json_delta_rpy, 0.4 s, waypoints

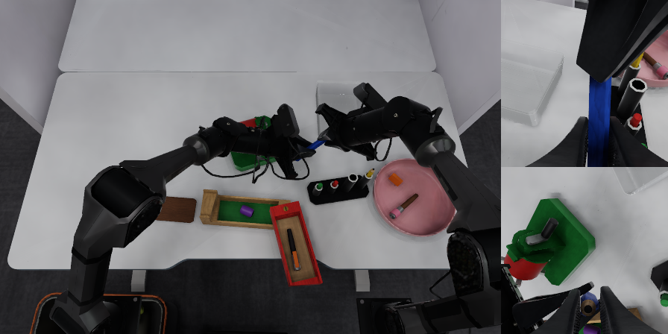R 377 -173 186, 29 42 -86, -43 -75 -51, 14. L 369 -137 145, 12 -86 -49, -98 -19 10, 13. Camera -4 -4 876, 41 0 -91, 0 -100 0

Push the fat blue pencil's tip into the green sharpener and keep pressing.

{"right": {"grip": 0.23}, "left": {"position": {"x": 1.3, "y": -1.3, "z": 2.6}, "rotation": {"roll": -0.2, "pitch": -0.3, "yaw": -0.1}, "grip": 0.00}}
